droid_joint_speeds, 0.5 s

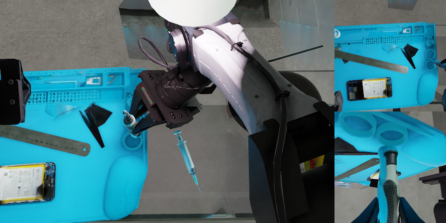R joints 19 117 88 -68 -46 77, 299 52 98, -32 65 -69, -88 -47 -5, 21. L joints 12 78 99 -85 6 10, 277 221 302, 45 -1 -89, 0 -100 2, 98. Camera 101 -1 700, 34 0 -94, -1 -100 0

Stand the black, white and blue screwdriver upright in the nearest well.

[0.01, 0.00, -0.03, 0.05, 0.00, 0.02, 1.00, 0.00, 0.00, 0.00, 0.00, 0.00, 0.00, 0.00]
